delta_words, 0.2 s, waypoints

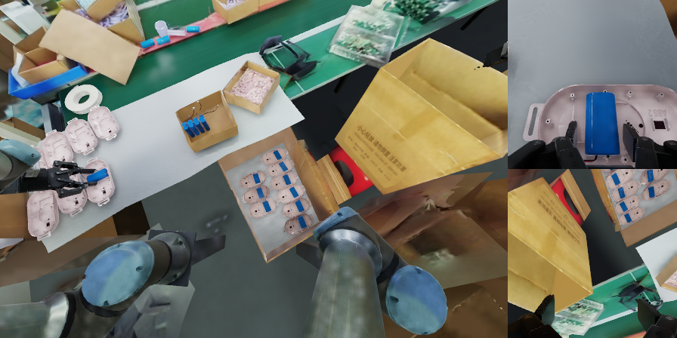R 390 210 238, 4 87 49, -100 -1 9, 88. L -642 624 184, 50 82 28, 49 0 -87, 52. Camera 646, -3 95 32, 100 3 0

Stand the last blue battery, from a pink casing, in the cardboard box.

R open 1 L down 1 near 1 tipaway 0 close 4
